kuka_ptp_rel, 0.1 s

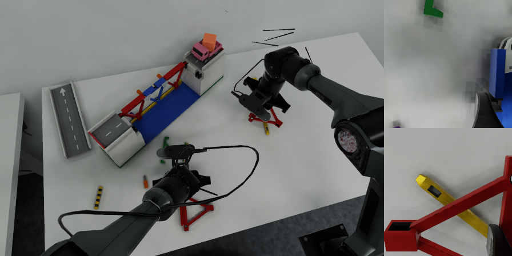R joints 8 123 -93 -1 63 -115, 425 -248 53, -1 0 -100, 84 54 -1, 18. L joints -50 108 -62 18 35 -53, 273 34 23, 25 -5 -97, -19 -98 1, 37. Camera 98 54 740, 41 -11 -90, -26 -97 0

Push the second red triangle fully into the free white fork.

R: GRIP(4.0)
L: GRIP(37.3)
